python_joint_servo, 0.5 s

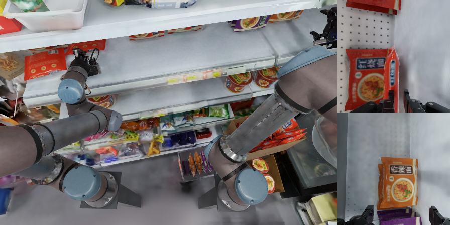R joints 33 -65 94 -175 -26 -121, 680 -664 136, 95 20 -24, -24 -4 -97, 88. L joints 70 -93 143 -208 -61 -101, 545 393 59, 92 20 -32, -32 -6 -95, 17. Camera -97 -25 678, 48 3 -87, 2 -100 -2
right.servo_j([0.576, -1.132, 1.647, -3.049, -0.447, -2.114])
right.gripper.move(0.088)
left.servo_j([1.227, -1.620, 2.490, -3.629, -1.059, -1.755])
left.gripper.move(0.017)

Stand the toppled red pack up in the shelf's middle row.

left.servo_j([1.233, -1.519, 2.474, -3.846, -1.046, -1.689])
left.gripper.move(0.048)
